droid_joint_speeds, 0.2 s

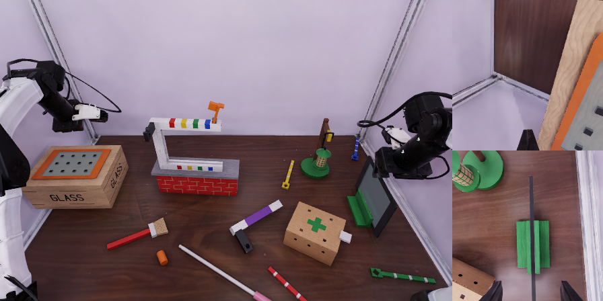R joints -5 82 72 -57 -1 -1, 330 -426 179, 40 -2 -91, -7 -100 0, 53. L joints 8 130 133 -66 1 89, 535 479 186, 46 5 -89, -87 -15 -46, 0. Camera -158 -20 663, 77 2 -64, 2 -100 -1

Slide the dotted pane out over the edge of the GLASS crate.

[0.00, 0.00, 0.00, 0.00, 0.00, 0.00, 0.42, 0.01, 0.07, 0.09, 0.02, -0.02, -0.01, 1.00]
